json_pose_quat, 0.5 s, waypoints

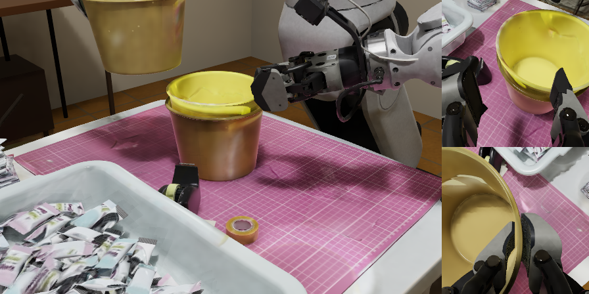R 489 -55 261, 36 63 -69, 73 -65 -22, 5. L 348 181 174, 53 -81 -25, -83 -56 6, 64. Camera 857 654 416, -60 -66 -45, -74 67 -1
{"right": {"position": [0.489, -0.055, 0.261], "rotation": [0.248, -0.854, -0.338, -0.308], "gripper": 0.005}, "left": {"position": [0.348, 0.181, 0.174], "rotation": [0.309, 0.706, -0.355, 0.530], "gripper": 0.064}}

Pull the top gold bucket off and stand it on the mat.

{"right": {"position": [0.524, -0.098, 0.241], "rotation": [0.245, -0.854, -0.339, -0.309], "gripper": 0.000}, "left": {"position": [0.355, 0.178, 0.175], "rotation": [0.298, 0.740, -0.357, 0.485], "gripper": 0.059}}
